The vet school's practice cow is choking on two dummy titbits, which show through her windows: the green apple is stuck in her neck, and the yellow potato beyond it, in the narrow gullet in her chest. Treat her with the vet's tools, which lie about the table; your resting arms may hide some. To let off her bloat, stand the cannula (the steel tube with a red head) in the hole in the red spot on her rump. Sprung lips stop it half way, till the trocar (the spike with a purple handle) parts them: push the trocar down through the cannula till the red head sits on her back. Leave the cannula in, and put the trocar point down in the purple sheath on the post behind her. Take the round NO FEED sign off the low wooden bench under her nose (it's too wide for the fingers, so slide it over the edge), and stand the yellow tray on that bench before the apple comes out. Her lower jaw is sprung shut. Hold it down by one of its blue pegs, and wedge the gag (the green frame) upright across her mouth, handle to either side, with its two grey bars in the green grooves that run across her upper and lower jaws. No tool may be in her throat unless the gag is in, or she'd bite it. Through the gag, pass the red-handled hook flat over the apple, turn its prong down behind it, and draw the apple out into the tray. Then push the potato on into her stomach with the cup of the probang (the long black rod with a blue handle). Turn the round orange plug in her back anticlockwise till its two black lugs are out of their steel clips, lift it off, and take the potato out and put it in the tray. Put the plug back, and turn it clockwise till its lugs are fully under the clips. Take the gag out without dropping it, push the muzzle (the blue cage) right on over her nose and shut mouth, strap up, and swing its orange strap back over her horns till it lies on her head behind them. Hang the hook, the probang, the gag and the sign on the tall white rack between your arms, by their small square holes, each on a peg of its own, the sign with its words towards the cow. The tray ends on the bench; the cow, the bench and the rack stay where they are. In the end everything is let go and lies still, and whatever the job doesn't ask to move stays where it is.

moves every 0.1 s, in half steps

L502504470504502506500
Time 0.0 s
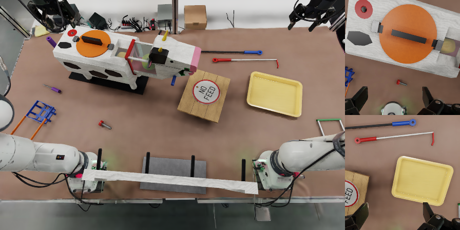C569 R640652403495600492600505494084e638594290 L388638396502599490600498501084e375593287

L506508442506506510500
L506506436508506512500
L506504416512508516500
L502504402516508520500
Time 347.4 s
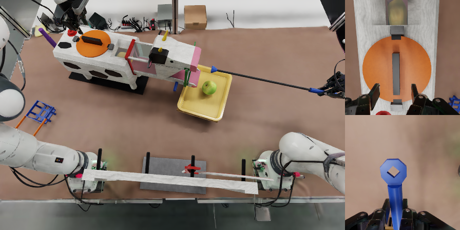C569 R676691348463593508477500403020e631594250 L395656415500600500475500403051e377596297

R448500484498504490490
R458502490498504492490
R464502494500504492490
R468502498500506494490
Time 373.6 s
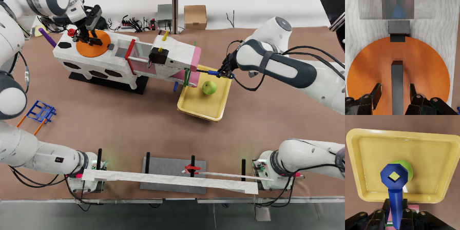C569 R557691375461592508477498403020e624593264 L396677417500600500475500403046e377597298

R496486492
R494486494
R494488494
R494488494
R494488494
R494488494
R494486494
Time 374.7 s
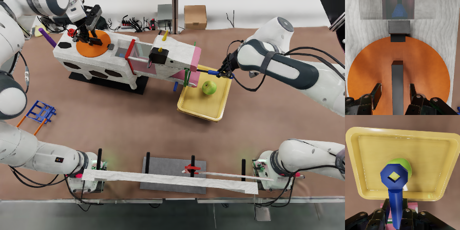C569 R556690374460591508477499403020e624593262 L396677417500600500475500403046e377597298

R498498498
hold
R518498494
R536498490
R554498486
R562498482
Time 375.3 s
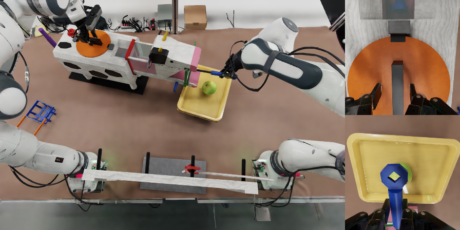C569 R561690374459591508477498403020e624593260 L396677417500600500475500403046e377597299

R564498480
R562498478
R562500478
R562500480
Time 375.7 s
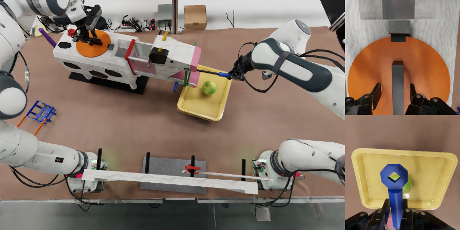C569 R571690371459591508477498403020e625594255 L396677417500600500475500403046e377597299

R564500480
R564500482
R570498480
R578498478
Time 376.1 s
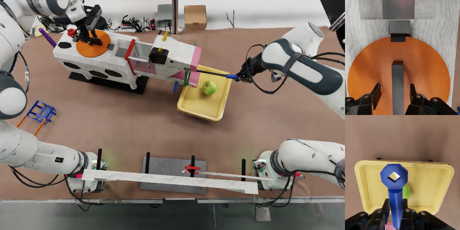C569 R580690368459591508478498403020e626595250 L396677417500600500475500403046e377597299

R588496476
R598494476
R586496480
R590496478502502494490
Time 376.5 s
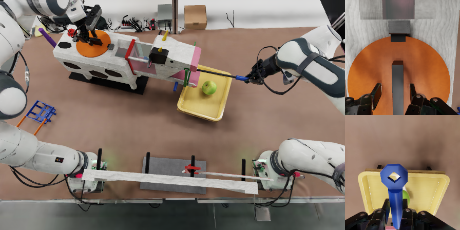C569 R591689365456589508477498403020e627596244 L396677417500600500475500403046e377597299

R596496476502500492490
R590498478500500490490
R598498478500500490490
R604500476500502490490
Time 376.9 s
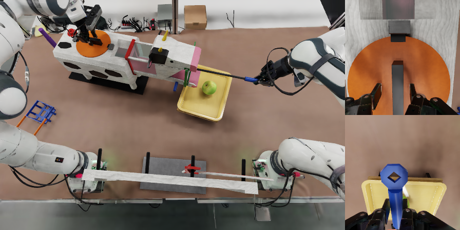C569 R602688363455589509477498403020e627598240 L396677417500600500475500403046e377597299

R596500478500500490490
R602502476500500490490
R606504474500500490490
R612504473500502490490
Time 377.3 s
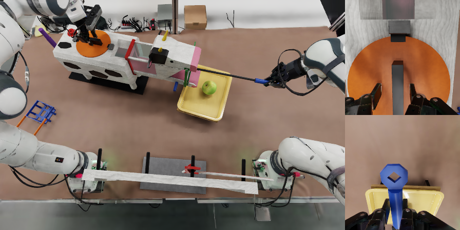C569 R614688360455589510478499403020e626599238 L396677417500600500475500403046e377597299

R616506473498502492490
R618506471498502492490
R618508471498500492490
R596508476498500490490
